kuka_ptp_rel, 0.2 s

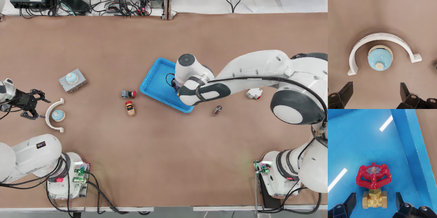R joints 47 33 2 -113 -3 145 97, 390 -62 20, -2 -1 -100, -70 -71 2, 67. L joints 26 -11 8 -160 -23 131 -31, 276 638 109, -5 -42 -91, 99 -12 0, 76. Camera -70 35 1045, 35 0 -94, 0 -100 0

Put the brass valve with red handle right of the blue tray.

R: PTP_REL {A1 0.03, A2 -0.01, A3 0.01, A4 0.03, A5 0.00, A6 -0.05, A7 0.03}
L: GRIP(75.4)
